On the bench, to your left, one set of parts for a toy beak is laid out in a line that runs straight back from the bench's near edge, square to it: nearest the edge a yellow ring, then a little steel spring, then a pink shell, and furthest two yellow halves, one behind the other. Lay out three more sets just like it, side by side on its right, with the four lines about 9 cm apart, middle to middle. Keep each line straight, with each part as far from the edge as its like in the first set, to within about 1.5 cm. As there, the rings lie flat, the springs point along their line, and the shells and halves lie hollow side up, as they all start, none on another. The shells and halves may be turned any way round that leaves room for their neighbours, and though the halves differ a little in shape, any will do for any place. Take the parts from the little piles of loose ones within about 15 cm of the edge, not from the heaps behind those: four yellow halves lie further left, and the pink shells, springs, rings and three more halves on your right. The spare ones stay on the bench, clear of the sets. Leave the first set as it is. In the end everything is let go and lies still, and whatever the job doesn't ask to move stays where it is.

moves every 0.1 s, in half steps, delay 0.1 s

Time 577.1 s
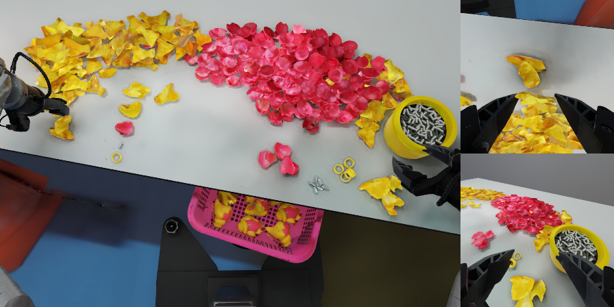C572 R599678307468557576593503537080e579662195 L376703346502598521401500511064e395607263

L500490502
hold
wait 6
L520500501
L540500501504502500490
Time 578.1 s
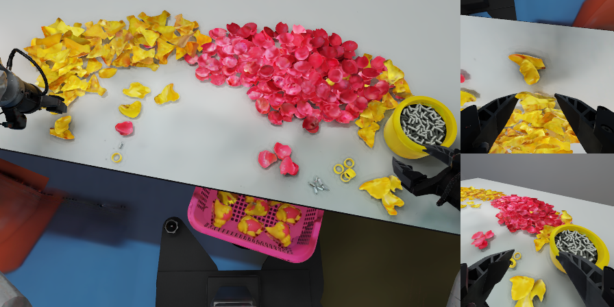C572 R599678307468557576593503537080e579662195 L377701346502598521401499511063e393606261

L572498503510504497490
L584496503512502497490
L608498503516504497490
L618500502520506497490
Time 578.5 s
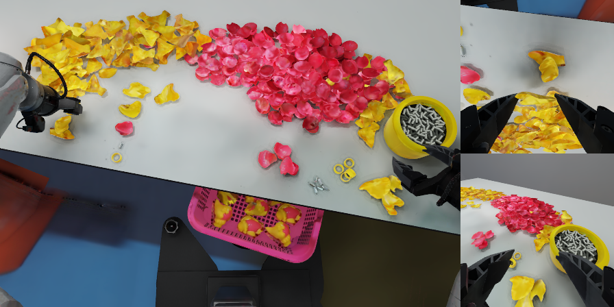C572 R599678307468557576593503537080e579662195 L389701347501596528401498511063e389605256

L632502498522508497490
L634500497524506496490
L638500497524506496490
L636502495522506497490
